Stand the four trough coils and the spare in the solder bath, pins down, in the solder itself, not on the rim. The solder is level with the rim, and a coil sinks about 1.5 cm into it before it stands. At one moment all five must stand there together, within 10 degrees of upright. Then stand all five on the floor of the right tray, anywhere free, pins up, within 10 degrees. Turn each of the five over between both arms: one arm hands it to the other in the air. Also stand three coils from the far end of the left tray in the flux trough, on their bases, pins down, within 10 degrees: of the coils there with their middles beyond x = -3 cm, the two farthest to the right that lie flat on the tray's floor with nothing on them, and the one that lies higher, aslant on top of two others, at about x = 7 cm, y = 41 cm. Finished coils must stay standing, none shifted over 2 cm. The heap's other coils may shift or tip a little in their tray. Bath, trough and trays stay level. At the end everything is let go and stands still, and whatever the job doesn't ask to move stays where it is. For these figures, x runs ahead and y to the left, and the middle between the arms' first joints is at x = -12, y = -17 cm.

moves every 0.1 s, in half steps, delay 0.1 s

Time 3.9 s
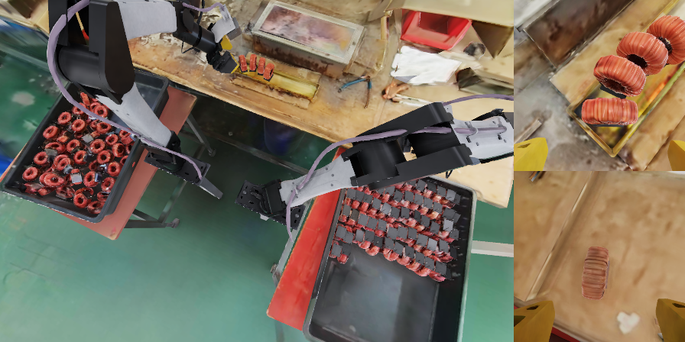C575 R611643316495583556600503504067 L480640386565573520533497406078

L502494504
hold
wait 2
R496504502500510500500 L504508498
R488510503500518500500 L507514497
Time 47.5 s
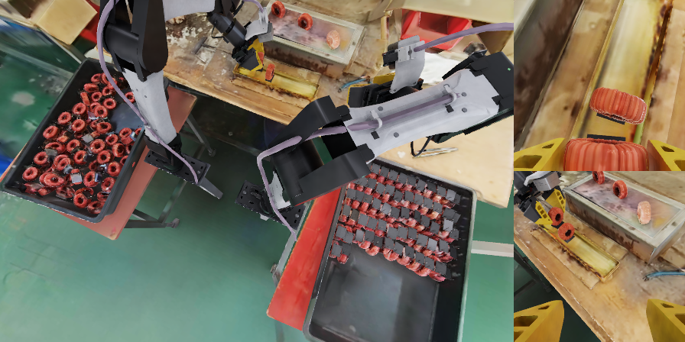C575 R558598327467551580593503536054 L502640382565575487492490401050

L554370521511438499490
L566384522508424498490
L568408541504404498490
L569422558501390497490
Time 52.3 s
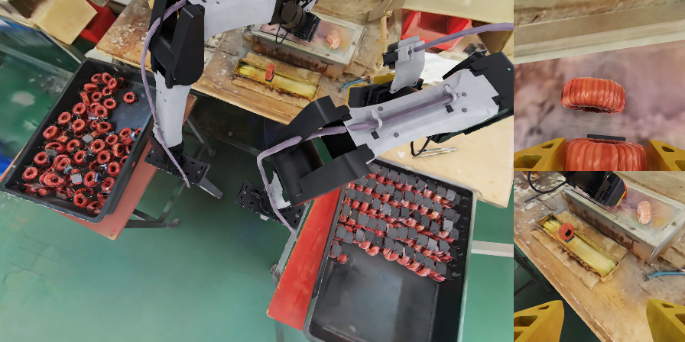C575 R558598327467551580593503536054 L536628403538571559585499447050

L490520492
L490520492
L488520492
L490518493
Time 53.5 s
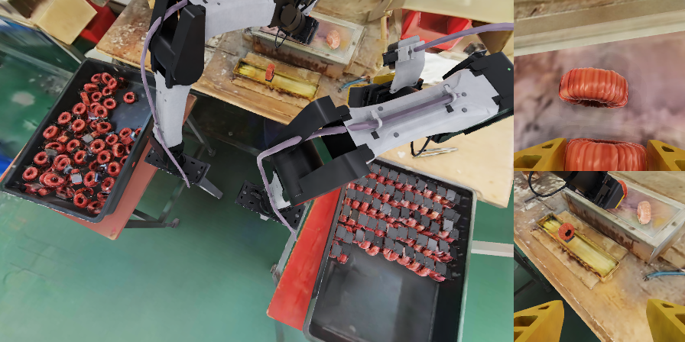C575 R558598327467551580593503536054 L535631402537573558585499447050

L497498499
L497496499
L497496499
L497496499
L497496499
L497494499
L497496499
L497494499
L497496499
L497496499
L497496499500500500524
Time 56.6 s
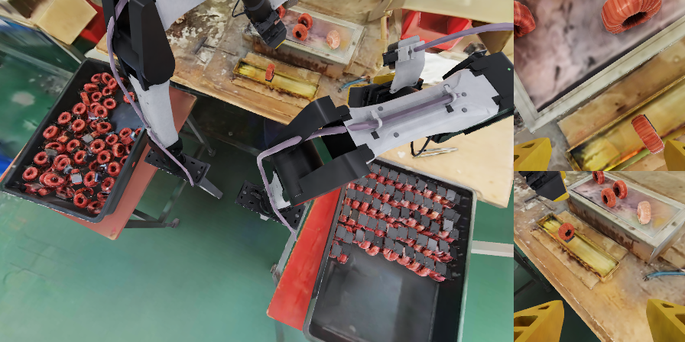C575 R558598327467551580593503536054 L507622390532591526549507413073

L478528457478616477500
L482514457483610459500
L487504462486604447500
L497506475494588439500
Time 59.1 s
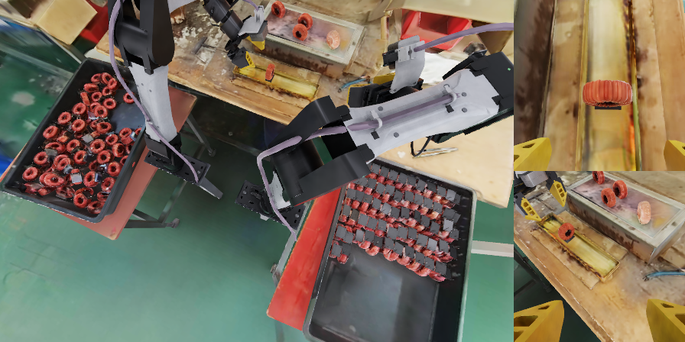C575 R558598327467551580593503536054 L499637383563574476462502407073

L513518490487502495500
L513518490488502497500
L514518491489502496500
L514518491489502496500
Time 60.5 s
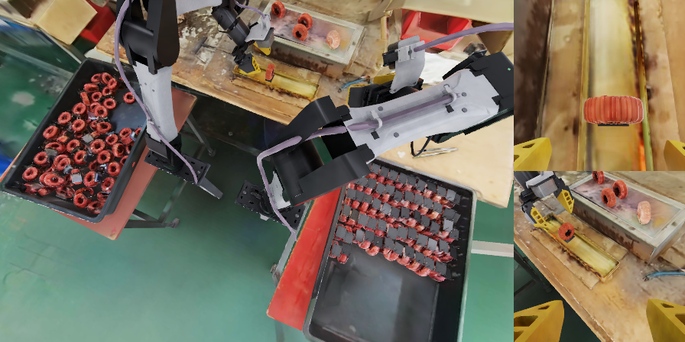C575 R558598327467551580593503536054 L505643382563574476462502408073

L530550470483496501500
L518528481487498500500
L513512485490498498500
L509510487490500498500
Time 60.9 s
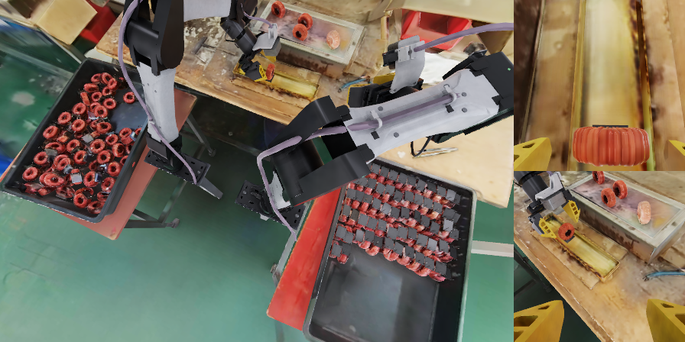C575 R558598327467551580593503536054 L509647379563573475463501407073

L509510487490500498500
L508510485492502497500
L510510484492502497500
L510510484492502497500
L511510486492502497500
L509510487492502497500
L509510487492502497500
L509510487492502497500
L509510487492502497500
L509510487492502497500
L508510488493500499500
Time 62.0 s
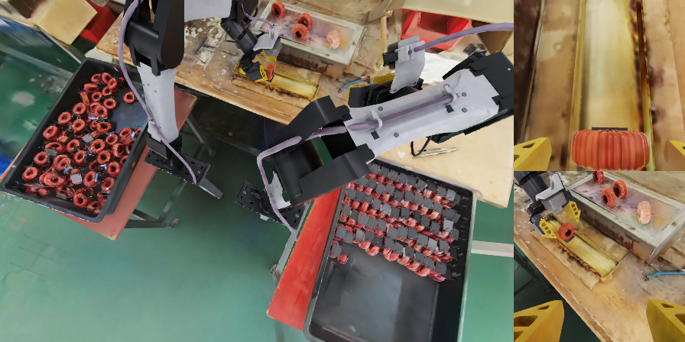C575 R558598327467551580593503536054 L509647379564573475463500407073

L505512491493500499500
L502510495
L501510497
L501510497
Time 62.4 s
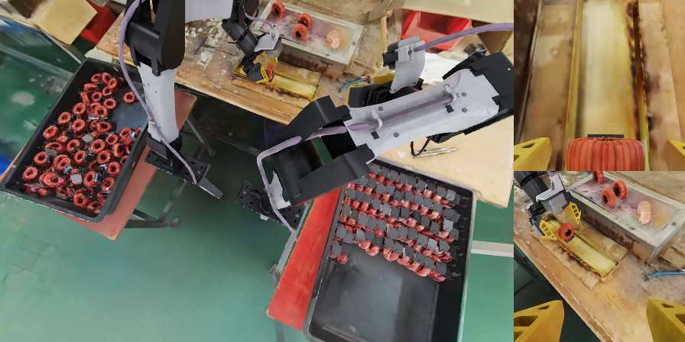C575 R558598327467551580593503536054 L510647378564572474463499407073

L499510498
L499510498
L499510498
L499510498
L499510498
L499510498
L500508500
L500504500
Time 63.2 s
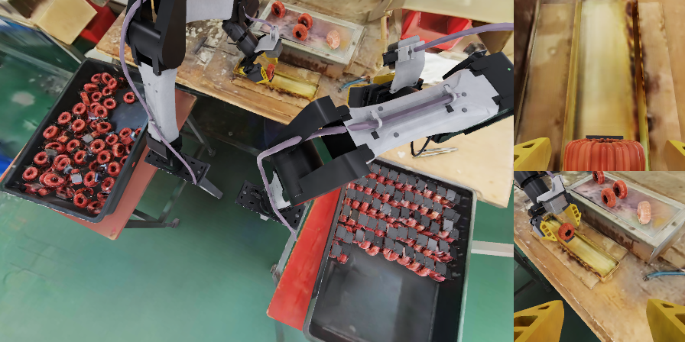C575 R558598327467551580593503536054 L510648378564572473463498407073

hold
hold
hold
L500500500500500500460
L500500500500500500460
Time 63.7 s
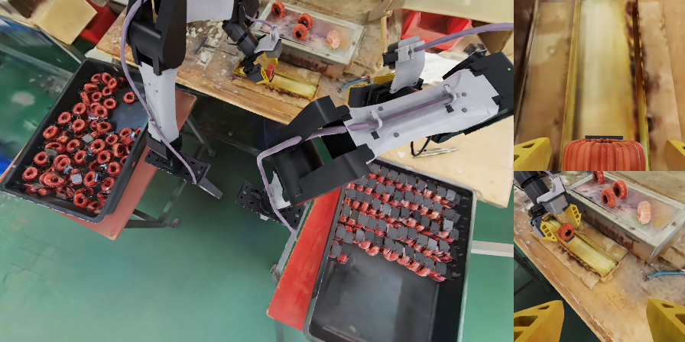C575 R558598327467551580593503536054 L510648378564572472463498407073

L500502500500500500460
L500502500500500500460
L500500500500500500460
L500500500500500500460
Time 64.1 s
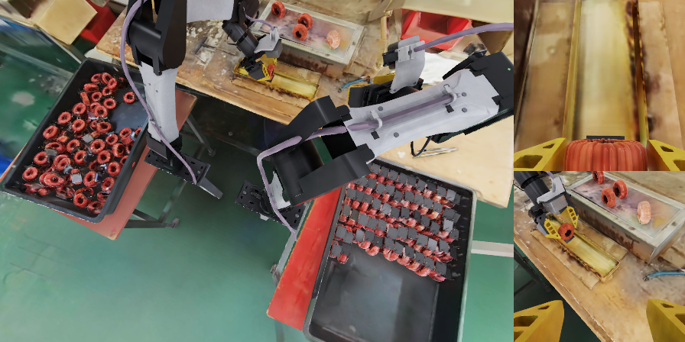C575 R558598327467551580593503536054 L510648378564572472463498407049

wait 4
L498492501
L499482503
L496450511
L496418520
L496384539510490498490
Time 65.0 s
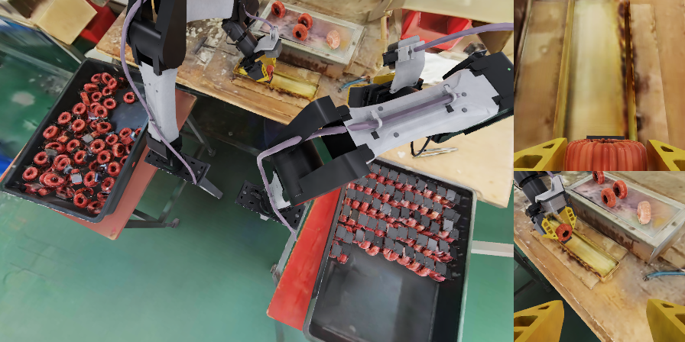C575 R558598327467551580593503536054 L509646376562572469463492407050

L491370548514482498490
L482370552513458500490
L478362557517438503490
L480368562515416504490
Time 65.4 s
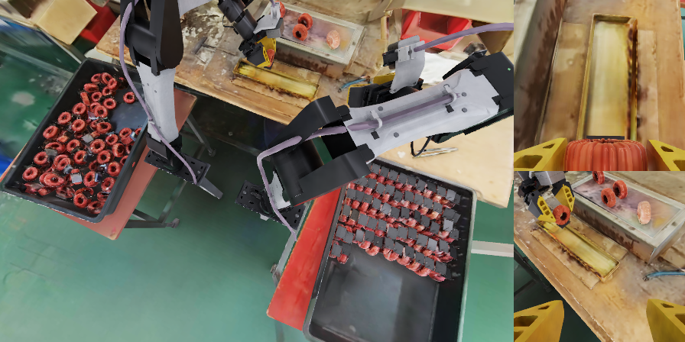C575 R558598327467551580593503536054 L509632381564573476473493404050

L479384565507400506490
L479430574498386510490
L481466588492378512490
L488484594493374508490
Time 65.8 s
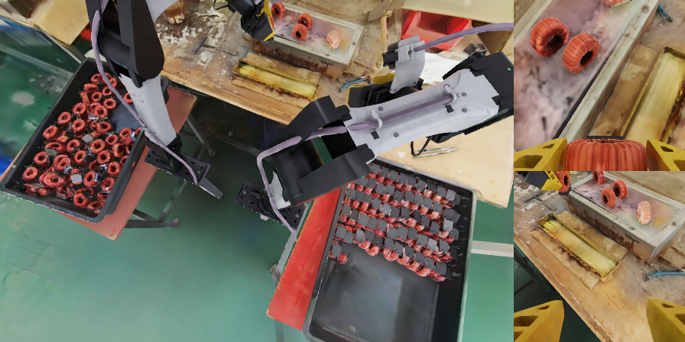C575 R558598327467551580593503536054 L510618392566574512518500402050

L487482601498372501490
L484496602503388497490
L482514603506402495490
L485530595508430498490
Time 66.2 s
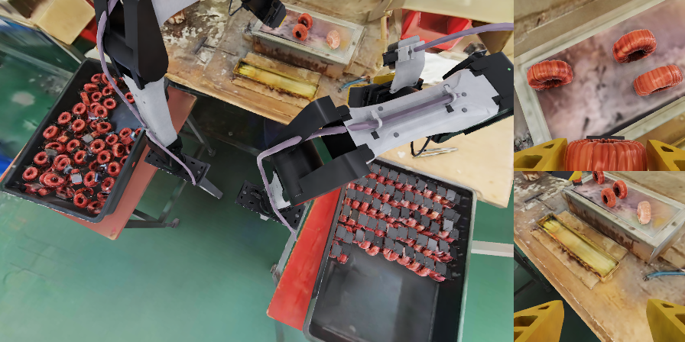C575 R558598327467551580593503536054 L513619405551575543566498424050

L487532581510452502490
L489514562512470503490
L491492553514480502490
L495462531514488498490
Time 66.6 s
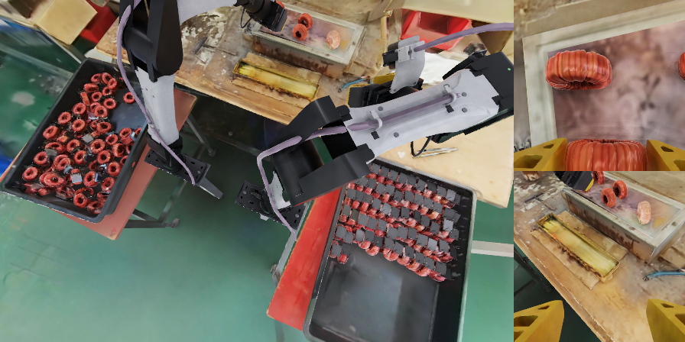C575 R558598327467551580593503536054 L513631413540577550580498440050

L499446516514494496490
L498444514514496496490
L498444514514494496490
L499444516514494496490
L497444517515494495490
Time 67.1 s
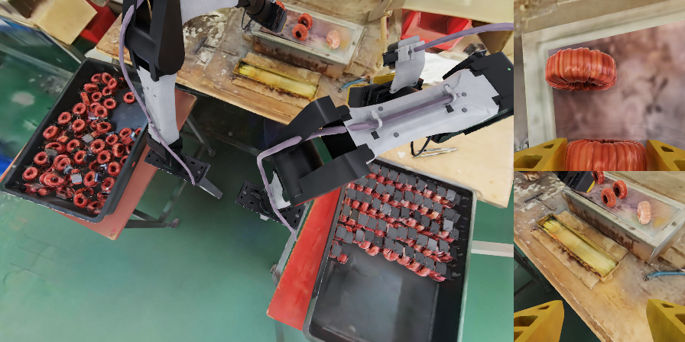C575 R558598327467551580593503536054 L513632414540577550580497441049

L497444517515496495490
L496444515514496498490
L496444515514496498490
L496444515514496498490
L496444515514496498490
L496444515514496498490
L496444515514496498490
L496444515514496498490
L496448515514496496490
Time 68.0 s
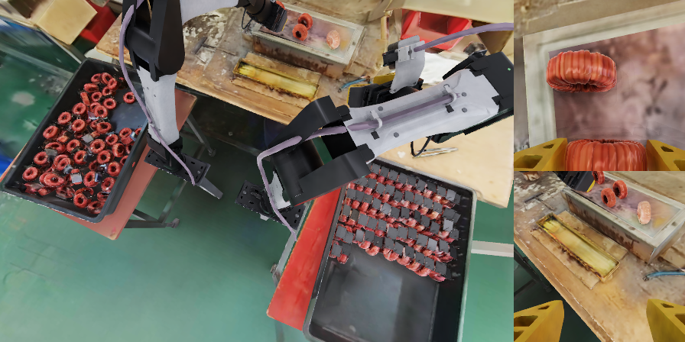C575 R558598327467551580593503536054 L513631414540576551581497441049

L496454511512496497490
L494464507510496498490
L494466507510496498490
L496466506508496498490
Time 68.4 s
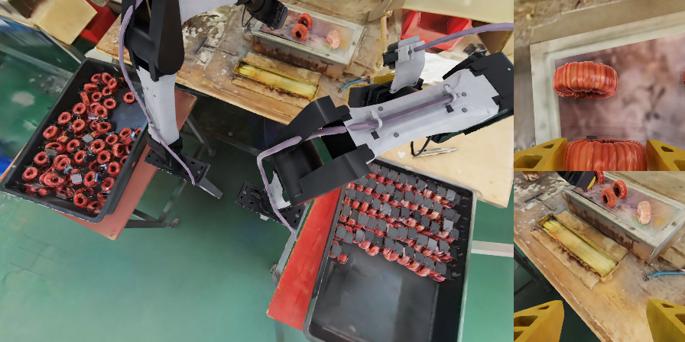C575 R558598327467551580593503536054 L513629415540575552581498441049

L496466506508498498490
L496466506510498498490
L497468503508498498490
L495470504507498497490
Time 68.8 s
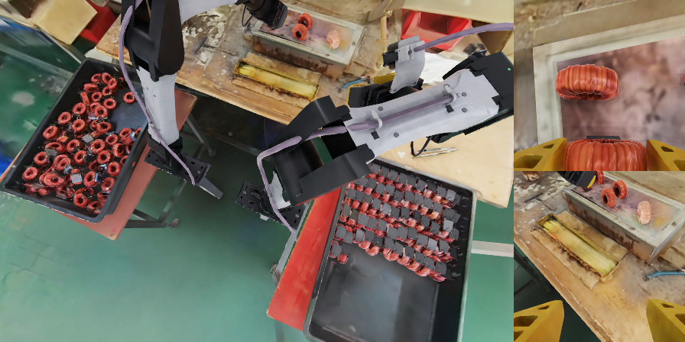C575 R558598327467551580593503536054 L513629415540575553581498441049

L495470504507498497490
L497470503507498497490
L497470503508498498490
L497470503508498498490
L495470504508498498490
L497470503507498497490
L497470503507498497490
L497470503507498497490
L495478504508496498490
L494488505508496498490
L494502505507496501490
L490524498
L489534494
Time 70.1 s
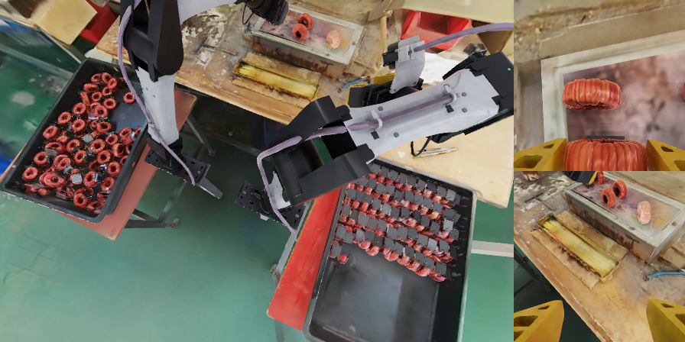C575 R558598327467551580593503536054 L514627417541572556582499442050

L490532492
L494522492499500503490
L496518491
L496518491
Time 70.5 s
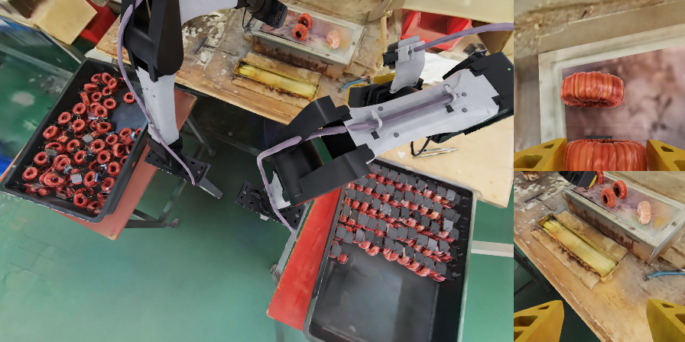C575 R558598327467551580593503536054 L513629417540572557582500442050

L496516491
L497516493
L496516491
L496514491
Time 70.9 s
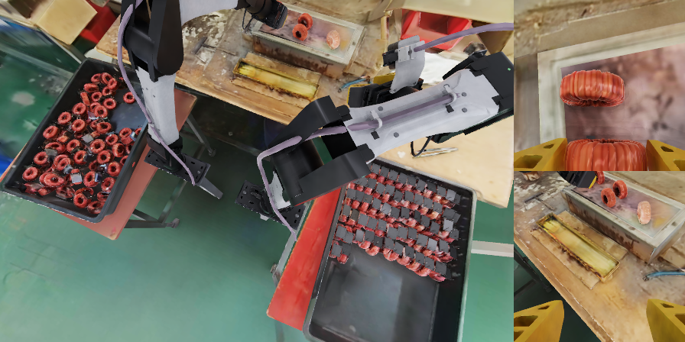C575 R558598327467551580593503536054 L513629417540572557582500442050

L496514491
L496514491
L496514491
L496516491
L497510493
L497502497
hold
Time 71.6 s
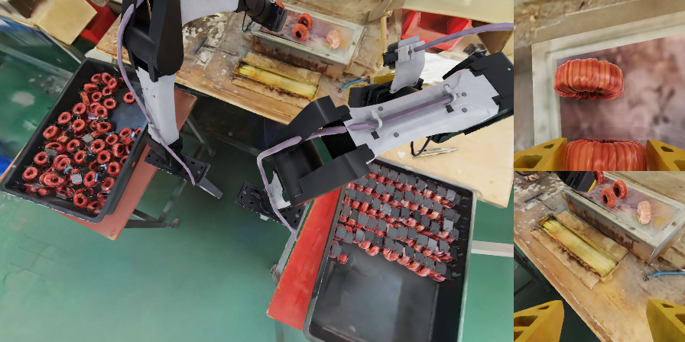C575 R558598327467551580593503536054 L513632416540573556582500442050

hold
hold
hold
hold
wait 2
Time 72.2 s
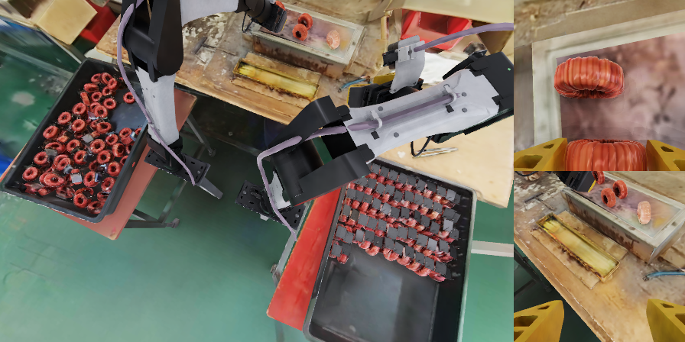C575 R558598327467551580593503536054 L513632415539573556582500442050

hold
hold
hold
hold
L500502500499500498527
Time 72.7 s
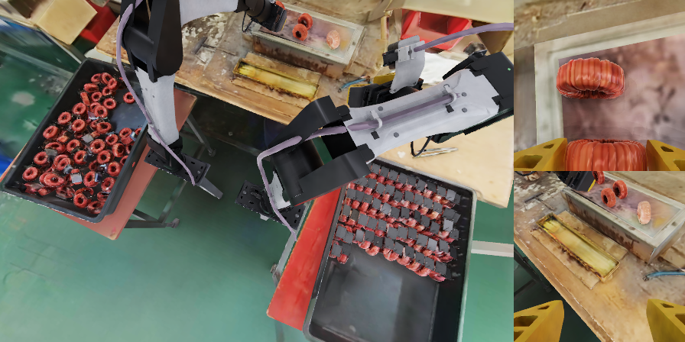C575 R558598327467551580593503536054 L513631415539573556582500442050

L500502500499500498527
L500502500499500498523
L499506498
L499512498
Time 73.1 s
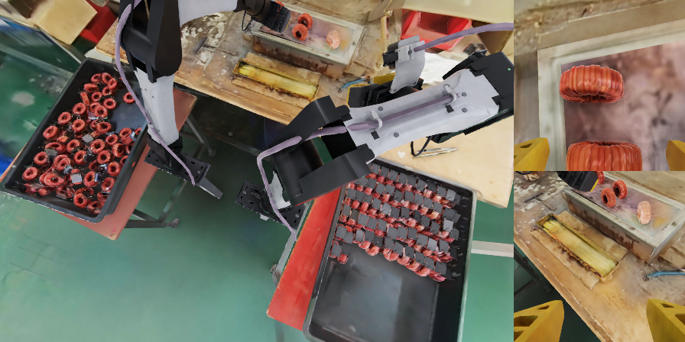C575 R558598327467551580593503536054 L513630416540572557582500442075

L498516496
L498516496
L498514496
L498512496
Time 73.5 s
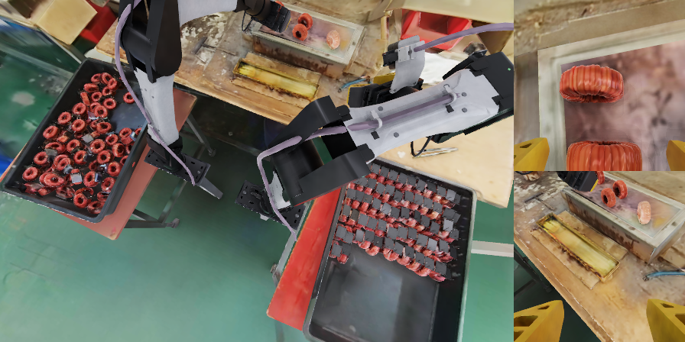C575 R558598327467551580593503536054 L513630416540571557582500442076

L493502490
L487492482
L476464467
L468442455
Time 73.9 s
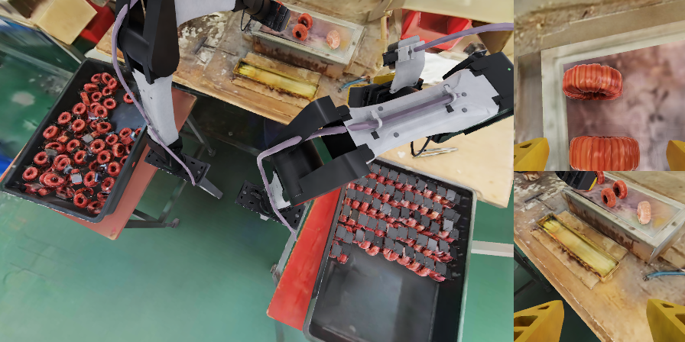C575 R558598327467551580593503536054 L512627414540571558582500442076

L485428445
L505426440
L550454428
L586470425
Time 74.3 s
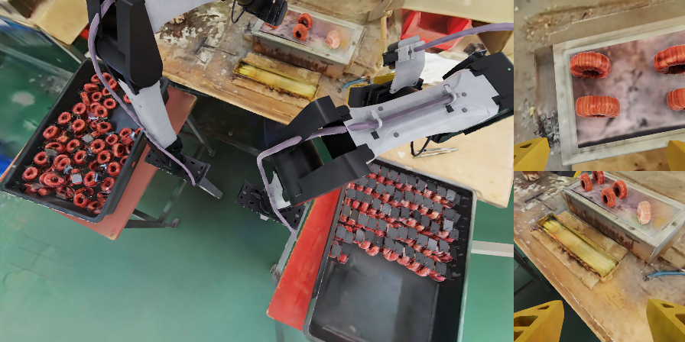C575 R558598327467551580593503536054 L509615404540572556581500442076

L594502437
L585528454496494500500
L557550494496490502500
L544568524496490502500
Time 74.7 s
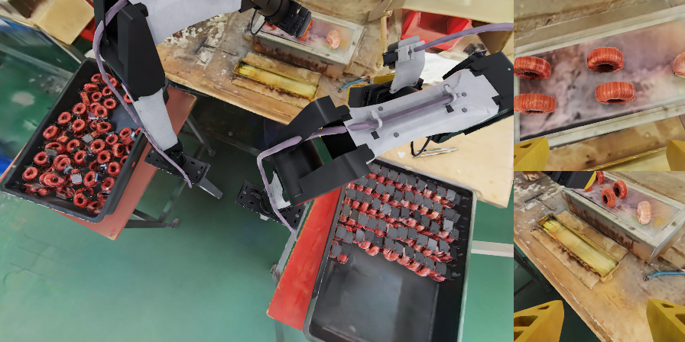C575 R558598327467551580593503536054 L524612391543571556579500439076

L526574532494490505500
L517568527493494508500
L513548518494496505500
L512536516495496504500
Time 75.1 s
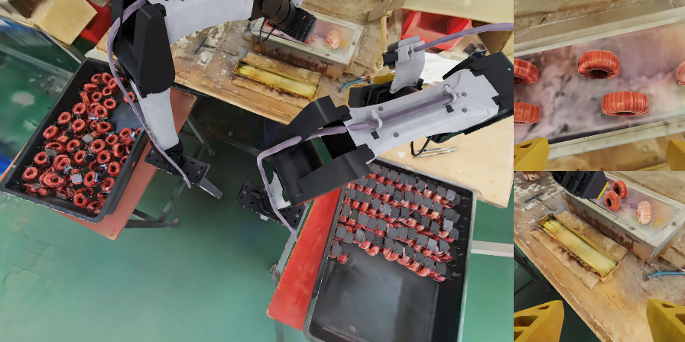C575 R558598327467551580593503536054 L528618393542571557581500441076

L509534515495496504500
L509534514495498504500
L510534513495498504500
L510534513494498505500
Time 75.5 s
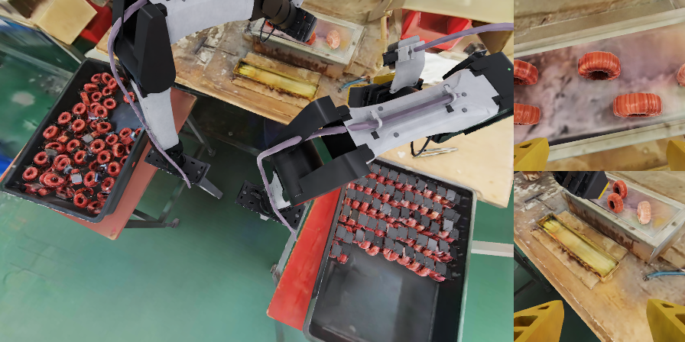C575 R558598327467551580593503536054 L528618394542570557581500441076

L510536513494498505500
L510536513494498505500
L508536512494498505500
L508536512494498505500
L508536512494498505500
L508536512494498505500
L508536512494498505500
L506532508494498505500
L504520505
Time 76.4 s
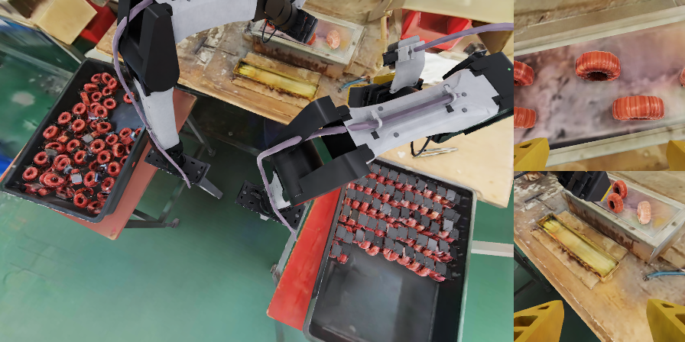C575 R558598327467551580593503536054 L529619395541571557581500441076

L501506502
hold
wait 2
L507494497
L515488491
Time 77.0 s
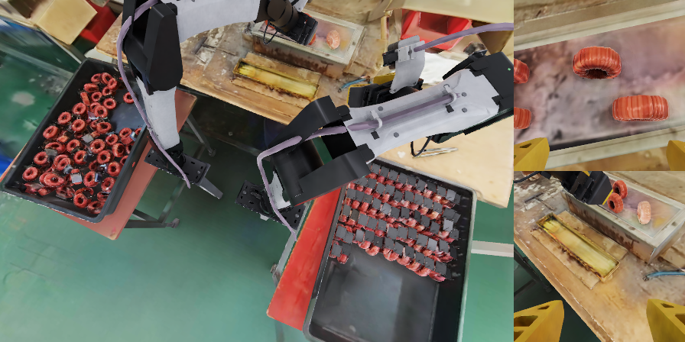C575 R558598327467551580593503536054 L529622395540573556581500442076

L527486483500498500500
L538488473500496500500
L537508476
L530526488
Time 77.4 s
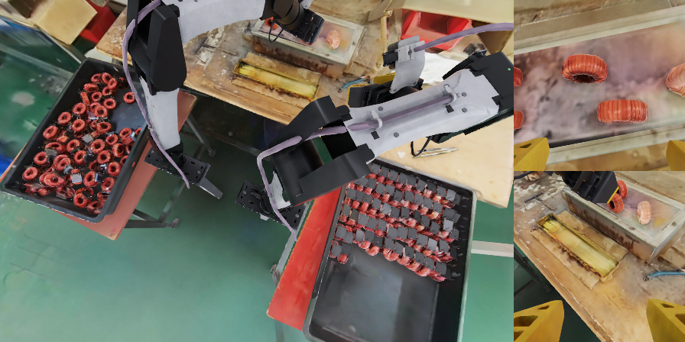C575 R558598327467551580593503536054 L532619393540573556582500442076

L513536500
L507534506
L502524499
L498524496
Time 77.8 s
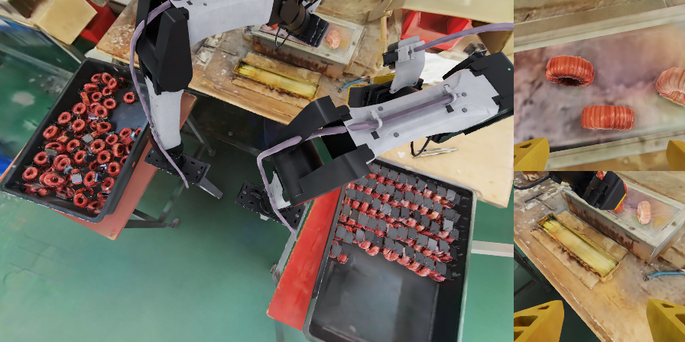C575 R558598327467551580593503536054 L536621392540572557582499443076

L496526495
L497526493
L497526495
L497526493
L497526493
L497526493
L497526493
L497526493
L497522495
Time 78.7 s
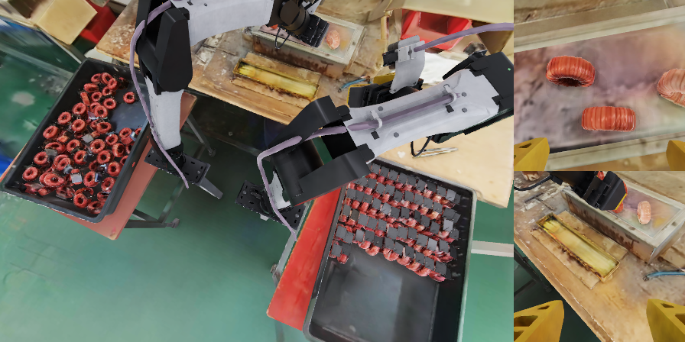C575 R558598327467551580593503536054 L536622392540572557583499444076

L500514496
L501508497
L500506500
L500506500
L500506500
L500506500
L500506500
L500506500
L500506500
L500504500
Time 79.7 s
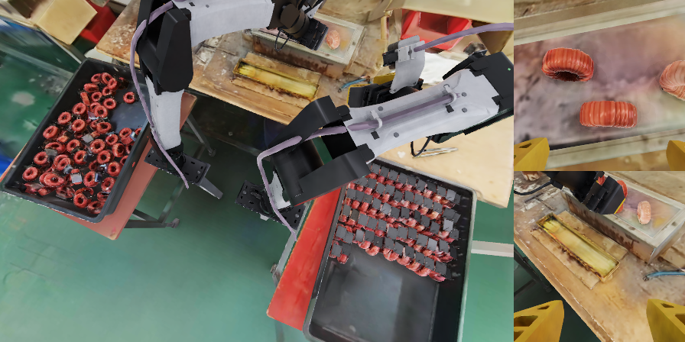C575 R558598327467551580593503536054 L536623392539573557583500444076

hold
hold
hold
L505512506
L511522515500502500500
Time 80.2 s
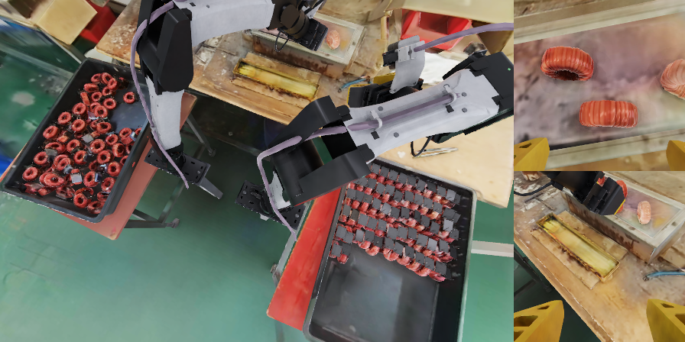C575 R558598327467551580593503536054 L536624392539573556583500444076

L517534523
L518538529501504502500
L519522527
L517500523503504497500
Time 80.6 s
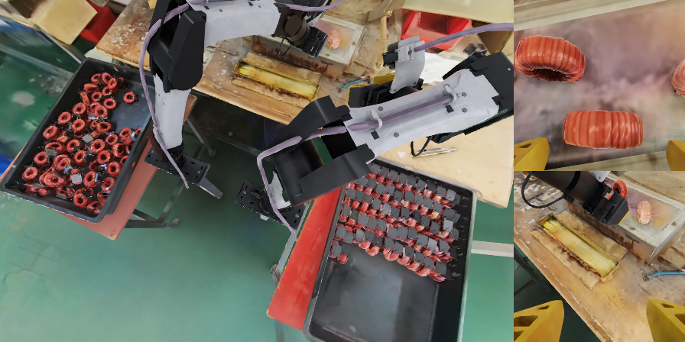C575 R558598327467551580593503536054 L539632394538574556583500443076

L511486519503504497500
L508488518
L507488515
L506488513
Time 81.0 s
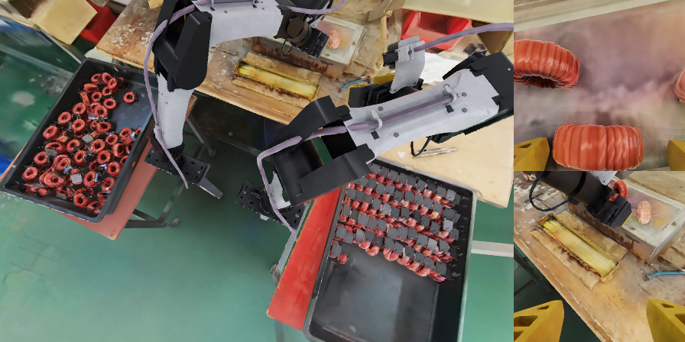C575 R558598327467551580593503536054 L540633395538574556582500443076

L504486514
L504486514
L504488514
L504486514
L504488514
L504486514
L504486514
L504486514
L504488514
L504486514
L503486512
L503486512
L503486512
L503486512
L503486512
L504486509
L505486506
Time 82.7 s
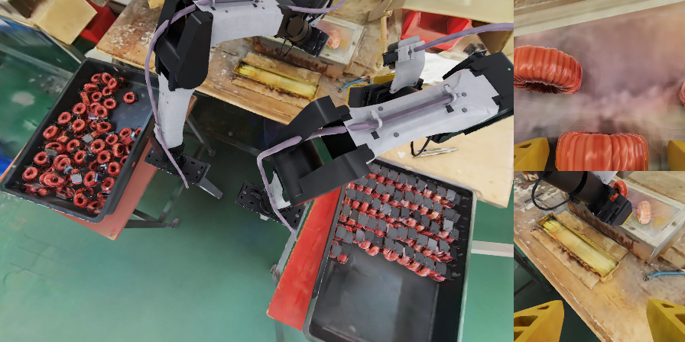C575 R558598327467551580593503536054 L540633396538573556582501443076

L505490502
L503494501
L502494499
L500494500
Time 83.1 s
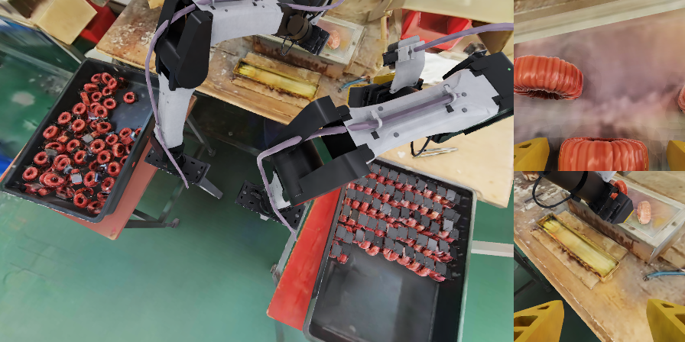C575 R558598327467551580593503536054 L541633397539573556582501442076

L500494500
L502494499
L500494500
L500494500
L500494500
L500494500
L500494500
R497500503501502506500 L500494500499500498460
R493500508500504513500 L500494500500500500460
R480496518499510536500 L502494499500500500460
R469496528497518554500 L502494499502500499460
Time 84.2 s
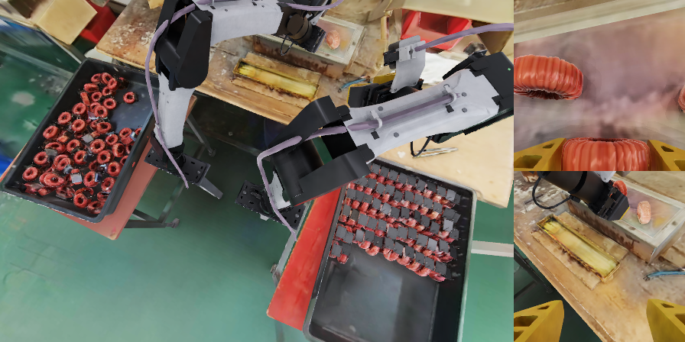C575 R558598327467551580593504536054 L541633397539573556582500442050

R451492538492522579500 L503494501502500499460
R441486543489524595500 L502494499502500499460
R437480545488522594500 L502488499
R439480544488518587500 L503482501
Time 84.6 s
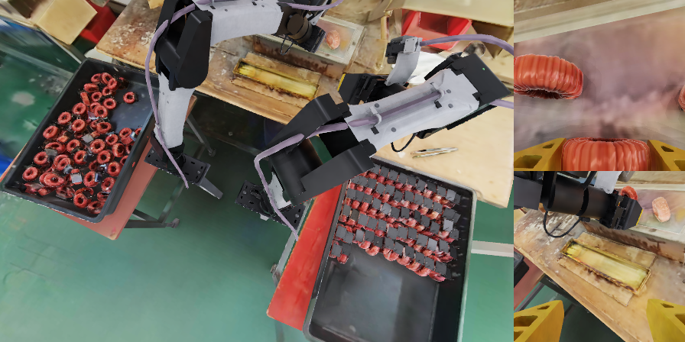C575 R552599333459540582588540525054 L541633397539573556582501442050

R440486546490514569500 L502456499
R445494548489510553500 L504432500
R447496542489506543500 L500398487504500494490
R451500538489504534500 L495376469504500494490
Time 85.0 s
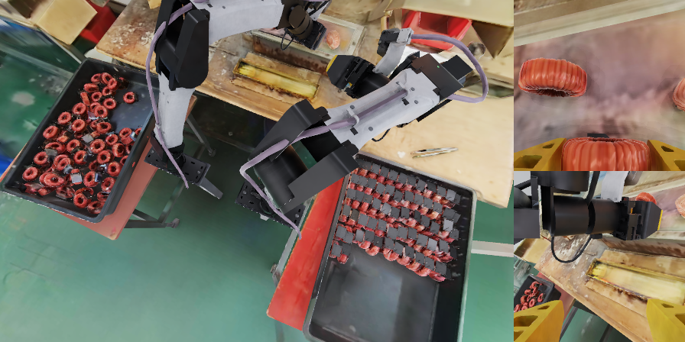C575 R546598341455531584578559520054 L540630396537575554582501442050

R461502525490504527500 L489386443493500485490
R465502514489504523500 L490380430489498472490
R476502505490504516500 L502400418468494455490
R483502501493502510500 L509430410446492446490
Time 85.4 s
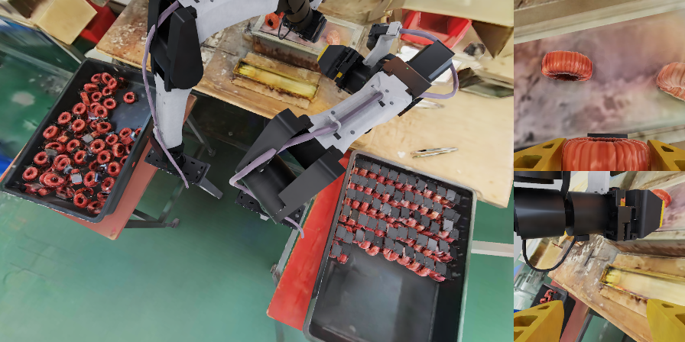C575 R541598346452528583571568518054 L537621392536579550582500443050

R491502500 L513474408423490443490
R491502500 L514504407403488443490
R494500501 L507502411391486447490
R494500501 L505484407388486448490
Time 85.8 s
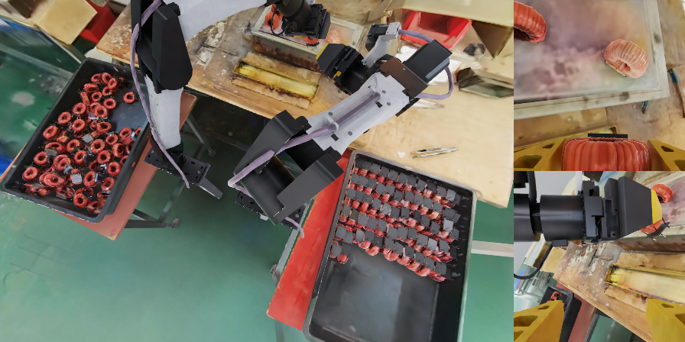C575 R540599346452528583568572515054 L539616381554579528579463452050

R494500501 L504466403383486453490
R494500501 L499456399380490456490
R494500501 L490430399377494458490
R494500501 L479414397373498460490
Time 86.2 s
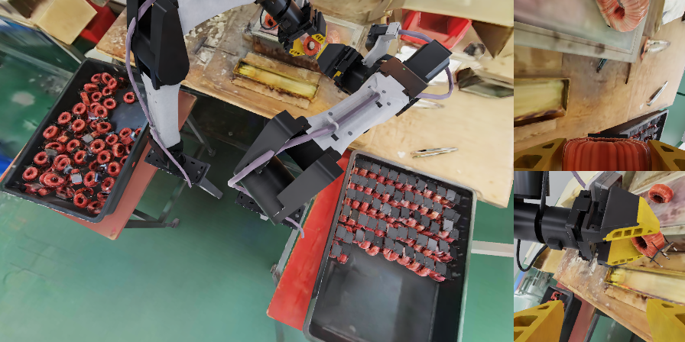C575 R540599346452528583568572515054 L539617372571569488569428497050

L471394403381504463490
R500500500 L465384410391508465490
L469386424416510471490
L471398437436512477490
